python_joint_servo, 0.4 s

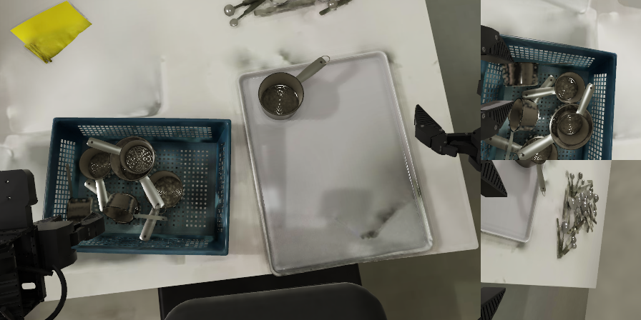R joints 27 -10 -35 -155 -6 68 42, 378 -347 145, 79 20 -58, 25 -97 1, 108. L joints -64 109 -78 -156 135 33 62, 239 293 127, 28 6 -96, -3 -100 -8, 51. Camera 163 -6 862, 20 1 -98, -12 -99 -4
right.servo_j([0.474, -0.180, -0.607, -2.705, -0.101, 1.187, 0.727])
right.gripper.move(0.108)
left.servo_j([-1.124, 1.906, -1.364, -2.730, 2.356, 0.571, 1.088])
left.gripper.move(0.051)

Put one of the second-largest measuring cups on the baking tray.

left.servo_j([-1.116, 1.935, -1.392, -2.719, 2.324, 0.561, 1.056])
left.gripper.move(0.052)
